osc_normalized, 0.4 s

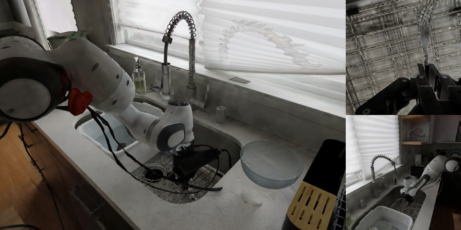R 600 -195 -131, -5 -12 -99, -96 27 1, 7. Camera 138 -559 549, 63 57 -52, 66 -75 -2

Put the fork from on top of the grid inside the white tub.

[-0.006, 0.010, 0.017, 0.004, -0.005, 0.000, 1.00]
